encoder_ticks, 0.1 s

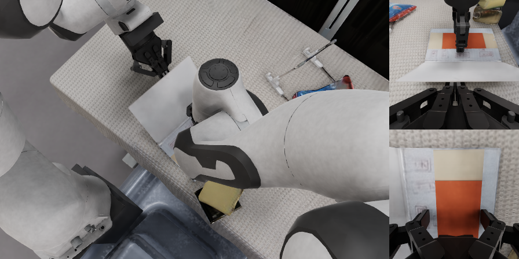R joints 11 26 32 -135 -32 155 31, 337 117 20, -1 1 -100, -10 -99 -1, 78. L joints 0 12 25 -142 -47 115 113, 371 287 90, -8 -70 -71, -99 11 0, 1. Camera 107 -23 828, 26 21 -94, 63 -78 0
2178,2349,2409,511,1685,3807,2396,78,2046,2185,2333,428,1511,3354,3330,1

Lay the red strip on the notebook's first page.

2146,2312,2449,497,1722,3784,2370,78,2046,2185,2333,428,1511,3354,3330,0
